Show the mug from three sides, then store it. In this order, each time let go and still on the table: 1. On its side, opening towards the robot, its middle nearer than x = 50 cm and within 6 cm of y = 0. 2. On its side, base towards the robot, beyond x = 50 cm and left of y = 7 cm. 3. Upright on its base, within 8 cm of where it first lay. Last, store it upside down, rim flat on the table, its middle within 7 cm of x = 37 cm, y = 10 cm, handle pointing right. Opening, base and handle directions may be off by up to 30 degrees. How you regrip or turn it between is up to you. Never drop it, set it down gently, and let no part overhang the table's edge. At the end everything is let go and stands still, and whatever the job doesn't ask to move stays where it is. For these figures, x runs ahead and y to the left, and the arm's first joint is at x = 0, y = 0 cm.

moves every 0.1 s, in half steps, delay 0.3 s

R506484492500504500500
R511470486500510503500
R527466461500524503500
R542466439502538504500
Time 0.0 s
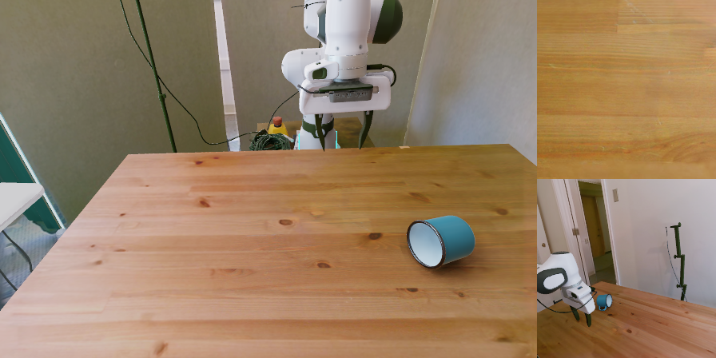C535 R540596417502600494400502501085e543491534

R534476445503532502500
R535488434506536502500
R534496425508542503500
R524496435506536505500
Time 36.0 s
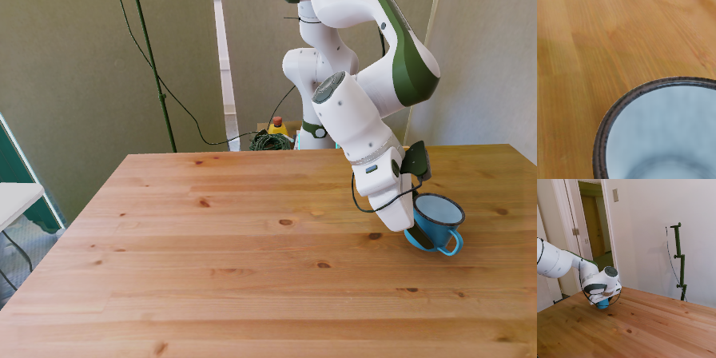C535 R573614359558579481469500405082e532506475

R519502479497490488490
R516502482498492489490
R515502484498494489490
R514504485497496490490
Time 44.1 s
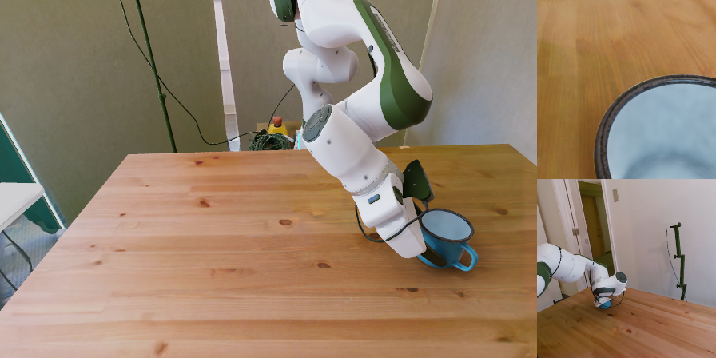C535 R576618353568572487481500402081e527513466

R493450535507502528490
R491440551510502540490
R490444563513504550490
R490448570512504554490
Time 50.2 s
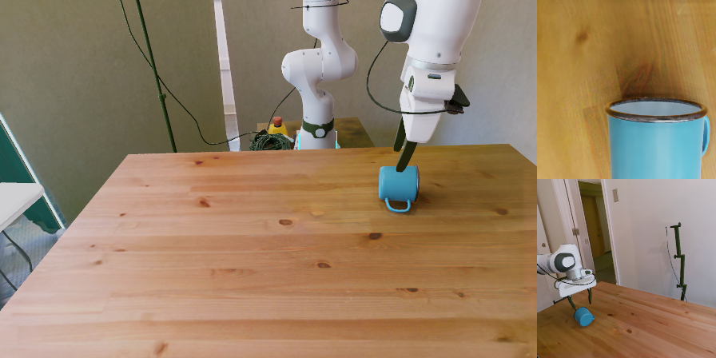C535 R567594398495600505475503403084e543492506

R473500519478500446500
R472502517477500447500
R475504513477502447500
R478504513477502450500
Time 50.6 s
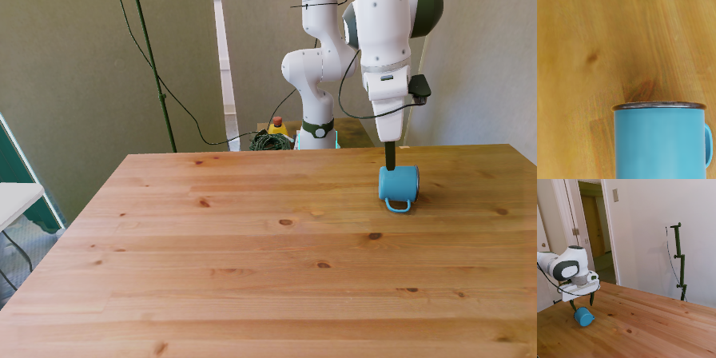C535 R563595400523597499476505403084e540491513

R486502509479502464500
R490502510483500470500
R497500510483500470500
R497500510484500465500
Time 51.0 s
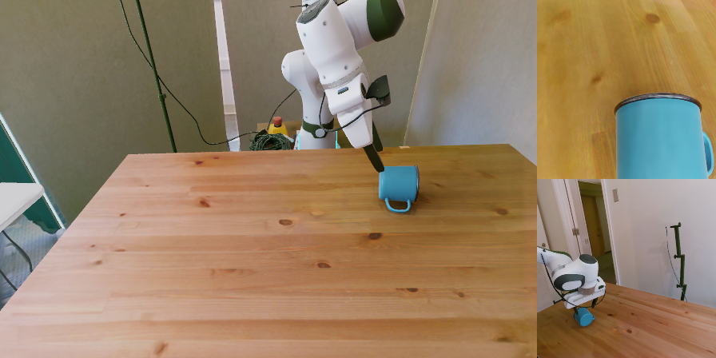C535 R559596401548587492476504403084e537490515

R498498509487500475500
R495502506488500473500
R498504503488500473500
R499504502488500476500
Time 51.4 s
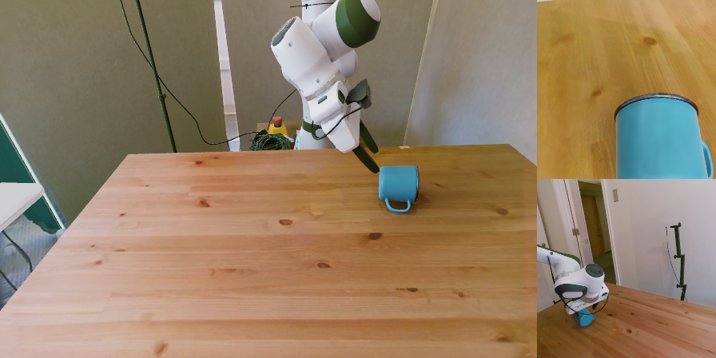C535 R557597402560579487476503403084e535491515

R497506500492500484500
R500502500494500491500
R503498500494500495500
R504494498494500495500
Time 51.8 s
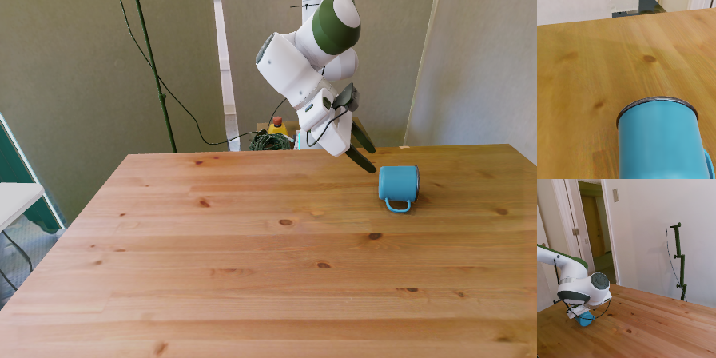C535 R556598403569571484476502403084e534491514

R504492498494500495500
R503494500495500496500
hold
hold
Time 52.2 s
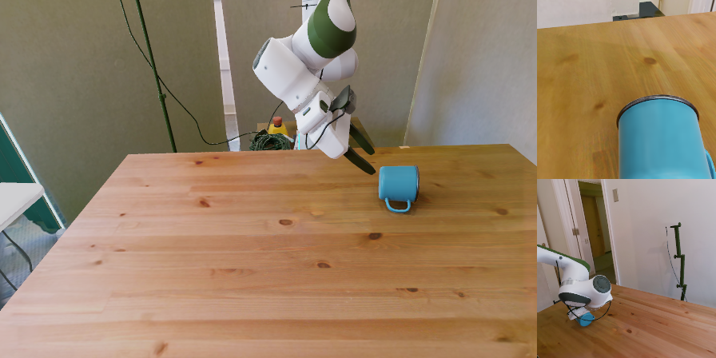C535 R556598403570569484476502403084e534491513

R498500503
R498500503
hold
hold
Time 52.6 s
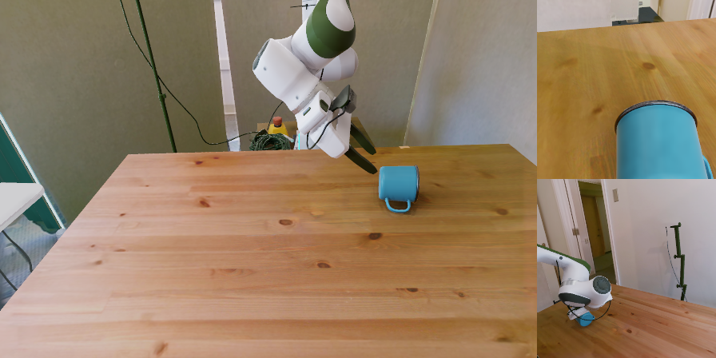C535 R557598402571568483476501403084e534491513

hold
hold
hold
hold
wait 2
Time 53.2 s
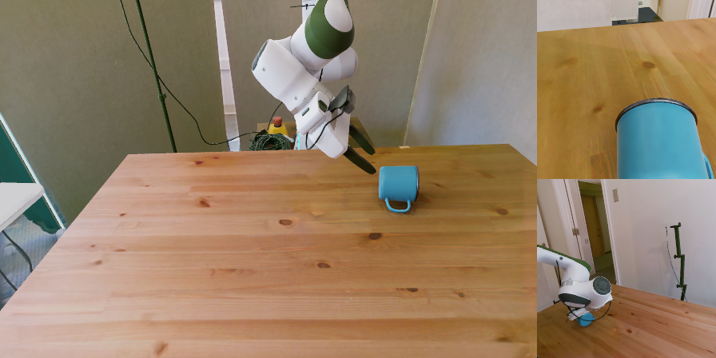C535 R556598402571568483476501403084e534491513

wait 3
R510520497
R520542493
R531556489
R535564484
R534564478
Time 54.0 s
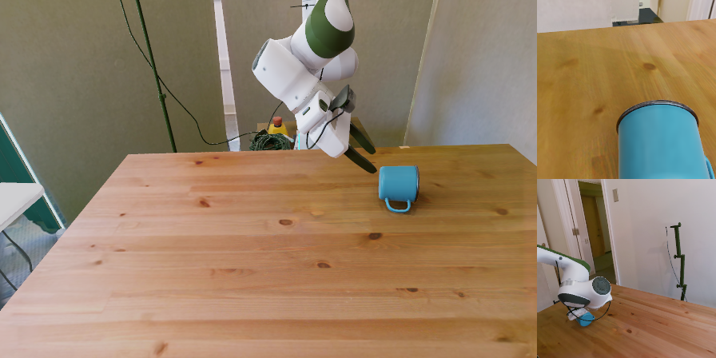C535 R557598403572568483476501403084e534491513

R530558477
R524548478
R516538479
R512534481
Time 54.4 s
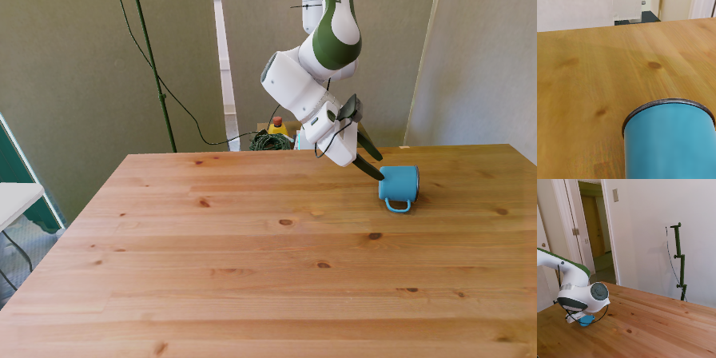C535 R562604403573567483476501403084e535491510

R512534481
R514534481
R516536482
R516536482
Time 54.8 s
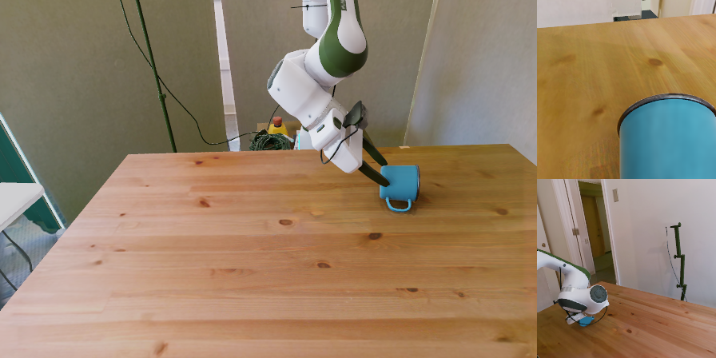C535 R565607402573567483476501403084e536492507

R512532481
R508526483
R503522482
R500520483
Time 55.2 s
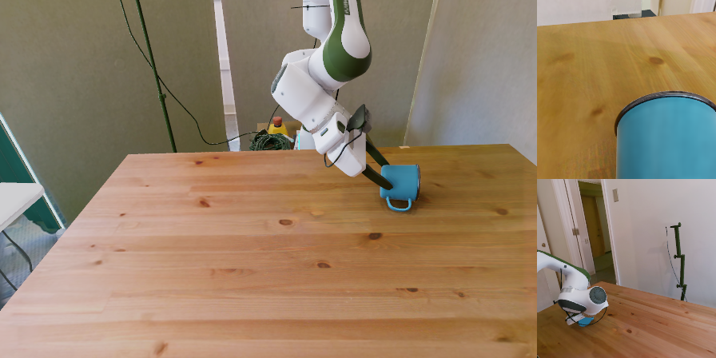C535 R567609402573567483476501403084e536492505

R500518483
R500518483
R502516484
R501512486
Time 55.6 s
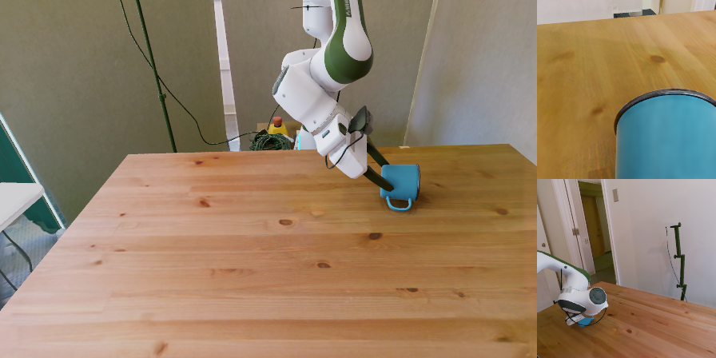C535 R567610402572567483476501403084e536492504

R498506489
R496502492
R495498496
R497496500
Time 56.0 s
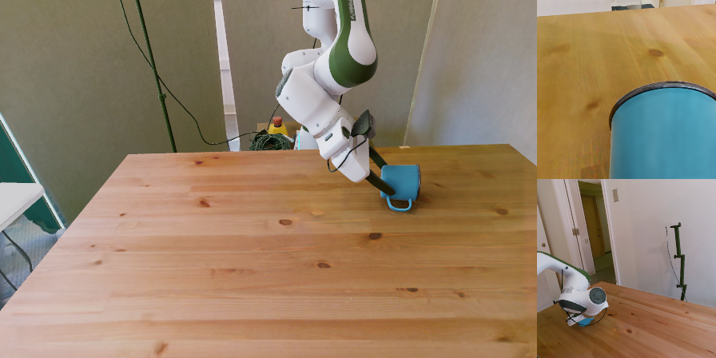C535 R568612400571568483476501403084e537493503

R499496502
R500496503
R502496504
R502496504
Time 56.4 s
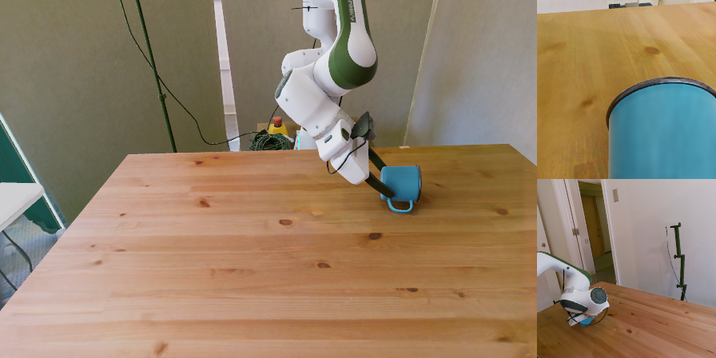C535 R568612399571568483476501403084e537493501

R502496504
R502496504
R502496504
R502496504
R502496504500502500492
R500496503500502500492
R500496503500502500485
R500496503500502500492
R500496503500502500492
R500478507501504506492
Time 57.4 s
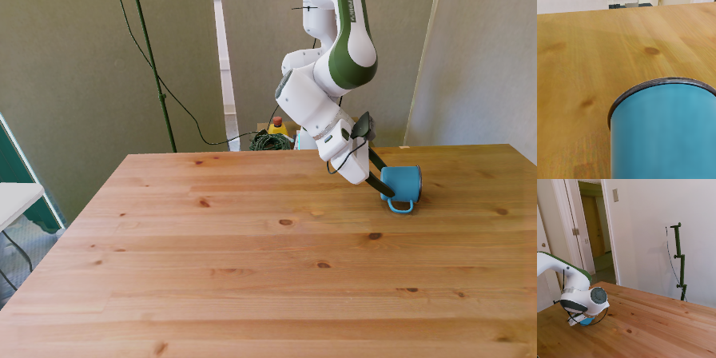C535 R568612399571568483476501403081e537493501

R499460512503506512490
R500446520508512526490
R501438531512516537490
R503442540515520544490
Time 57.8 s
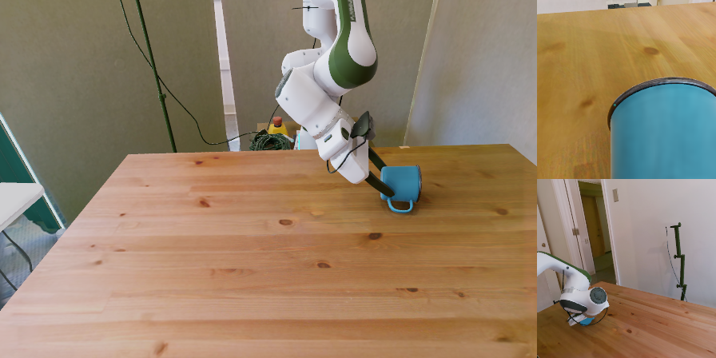C535 R567612399570569482475500403081e537492503

R502448544515522546490
R498460546518524549490
R492470544518524549490
R484478541520526550490
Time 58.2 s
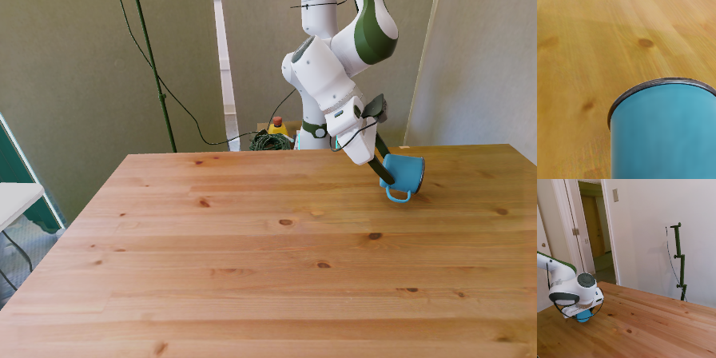C535 R568604402557580482468501405081e537491514

R479482537520526550490
R479486534523526550490
R479488537527526548490
R479486534529526547490
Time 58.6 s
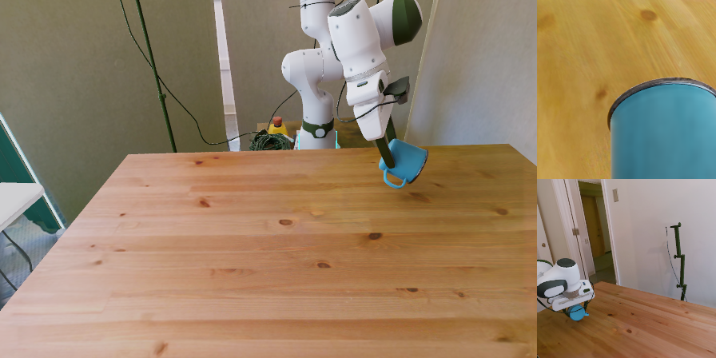C535 R569599408535593485458500409081e540490526

R480484530532526547490
R479486524532526547490
R481488521532526547490
R484494515533526545490
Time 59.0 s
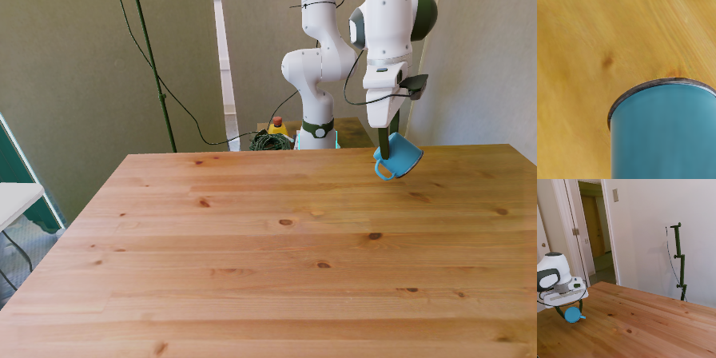C535 R569597415512599493448500415081e544491530

R485500514536526545490
R487504510537526543490
R487508508539526542490
R488510506540526540490
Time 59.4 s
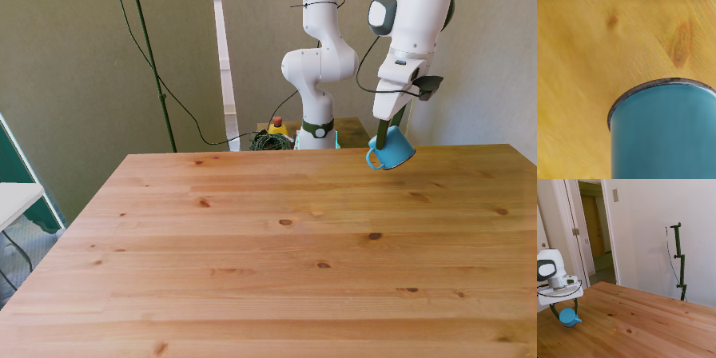C535 R568595422490599507439500421081e547491527

R488510506541526541490
R490512507543526540490
R491516506543526540490
R491522506542526537490
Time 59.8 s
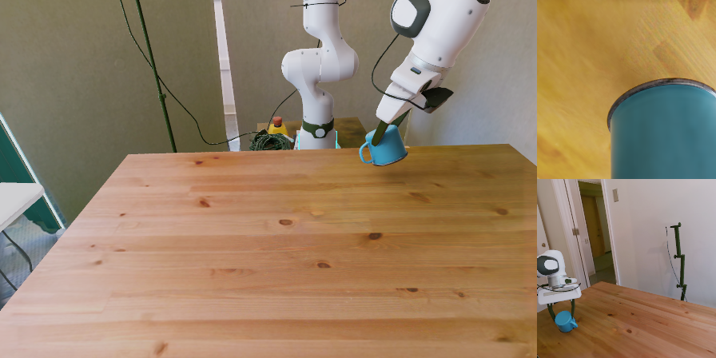C535 R567596428474593526430500429081e547491516

R492526504543524535490
R494520495532518527490
R494522488523512523490
R494520485515508516490
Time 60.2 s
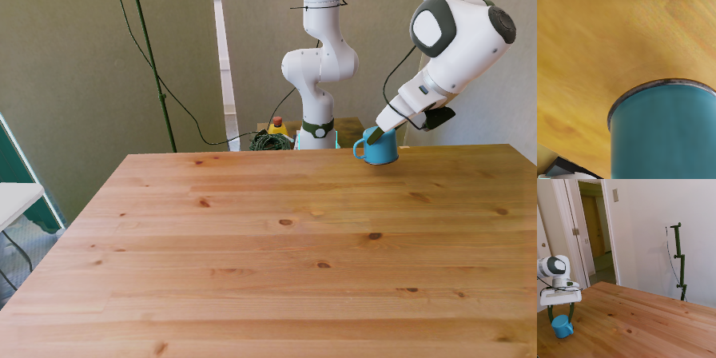C535 R567598433464580547422501438081e547493500

R492516487511506516490
R491514488509504514490
R491512488508502513490
R490512487508502513490
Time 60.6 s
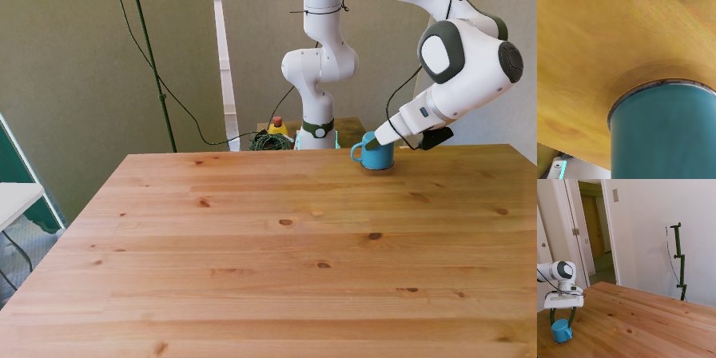C535 R567603434462572558418503443081e546498489

R490514487507502510490
R488512486506502509490
R486508485506500509490
R486504485503500510490
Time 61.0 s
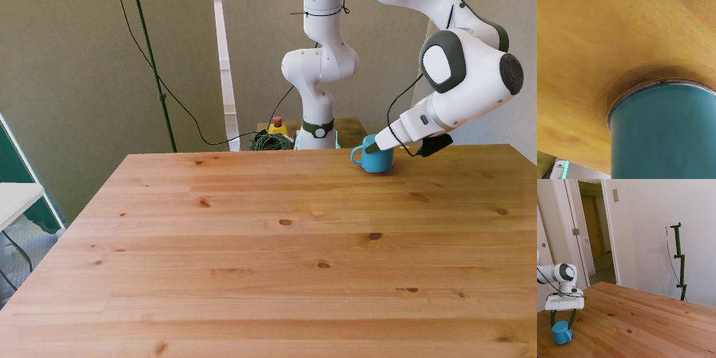C535 R568605435461570560417502444081e546499486

R486502485503500510490
R486502485503500510490
R486502485503500510490
R486502485503500510490
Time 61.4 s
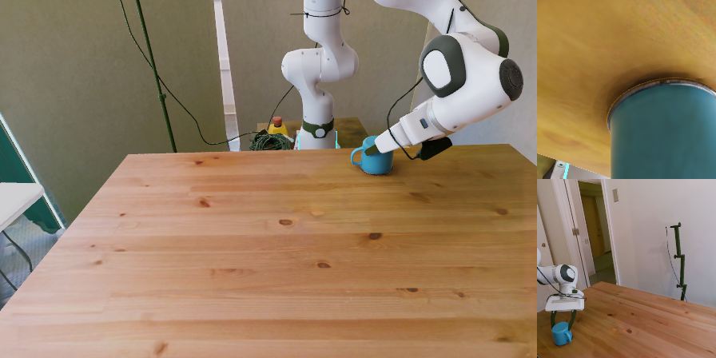C535 R568606435461569561417503444081e546500484

R490500487502500507490
R494500491
R498500496
hold
hold
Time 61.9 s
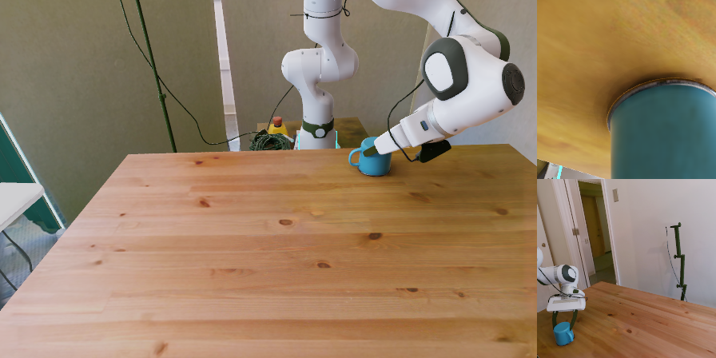C535 R566607433459568561417500444081e546501482

hold
hold
R500498503500500500514
R502496501500500500505
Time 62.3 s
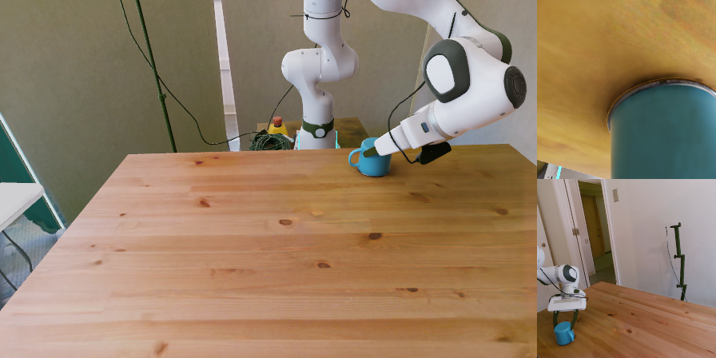C535 R566607433459567562417500444081e546501481

R506480499
R508462496
R511432488
R516406482
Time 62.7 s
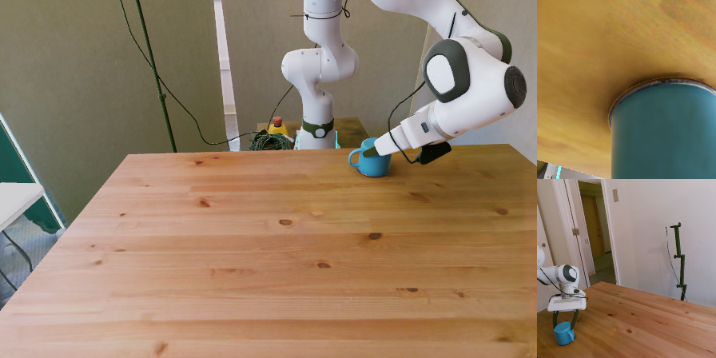C535 R566606433458567562417500444084e546501481

R518392476
R519388474
R519406479
R518426483499500494500
